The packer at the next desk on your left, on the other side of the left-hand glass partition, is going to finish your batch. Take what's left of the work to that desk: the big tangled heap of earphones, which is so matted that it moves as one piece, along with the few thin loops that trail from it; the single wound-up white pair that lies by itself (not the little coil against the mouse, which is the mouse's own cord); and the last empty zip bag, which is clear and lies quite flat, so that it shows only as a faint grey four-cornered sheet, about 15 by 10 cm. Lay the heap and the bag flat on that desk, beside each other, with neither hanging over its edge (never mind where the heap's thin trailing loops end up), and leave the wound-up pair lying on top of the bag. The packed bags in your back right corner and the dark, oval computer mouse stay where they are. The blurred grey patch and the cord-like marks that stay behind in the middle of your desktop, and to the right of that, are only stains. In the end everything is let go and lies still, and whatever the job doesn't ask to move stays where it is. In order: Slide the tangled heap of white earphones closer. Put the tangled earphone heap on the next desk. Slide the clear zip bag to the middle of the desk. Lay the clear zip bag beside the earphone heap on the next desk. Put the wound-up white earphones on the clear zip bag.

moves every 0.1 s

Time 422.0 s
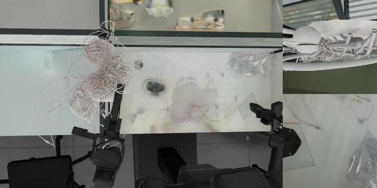C593 R683781228484589543594500535000e672720123 L487674253515521597503402521023e473714125

L417495491500484500490e509508501
L417497489501484500490e508509503
L417497488501483500490
L418498488500483500490
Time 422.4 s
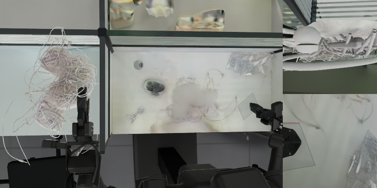C593 R683781228484589543594500535000e672720123 L454673250493521597498402521023e475716124

L419504488500483501490
L420509487500483501490
L424523487500482500490
L428533488500481500490
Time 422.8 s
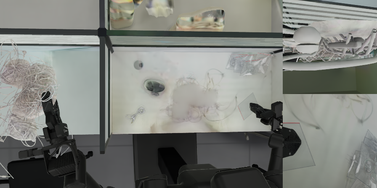C593 R683781228484589543594500535000e672720123 L422679246469520593494402519023e475715124

L441551489500489499490
L451561491500497500490
L461574490
L470578491
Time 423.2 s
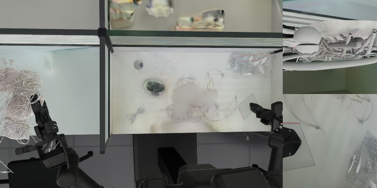C593 R683781228484589543594500535000e672720123 L404703243463518591494402517023e479717122

L482581493e512509501
L486582494500499499490e510510504
L489581496
L490581496
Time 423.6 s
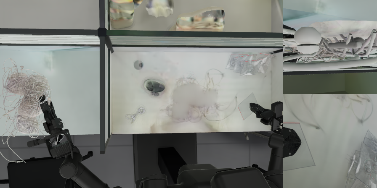C593 R683781228484589543594500535000e672720123 L399735241462517591494402516023e482720123

L490581496
L489580496
L491572497500500500490
L492564497
